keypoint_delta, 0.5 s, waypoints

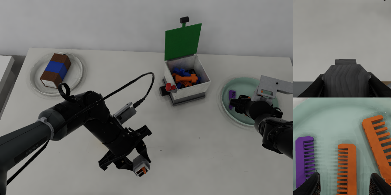R 325 648 352, 19 79 59, 95 1 -32, 49. L -17 596 157, 51 81 -30, 79 -29 54, 39. Camera 688, 0 86 51, 100 0 0

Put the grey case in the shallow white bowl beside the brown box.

R501523502519501495490500503 L500500500469511479530489521
